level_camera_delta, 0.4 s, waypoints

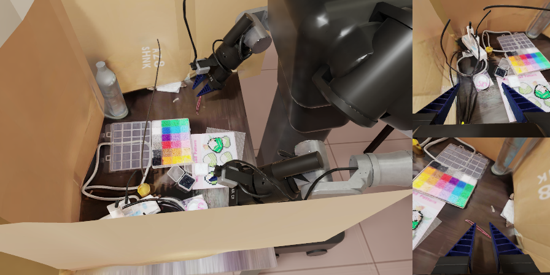R -36 749 710, -64 75 -16, -45 -21 87, 32. L 10 717 295, -80 60 7, 8 -1 100, 103. Camera 827, 0 83 56, 100 0 0

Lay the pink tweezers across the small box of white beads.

R499517490509491493501
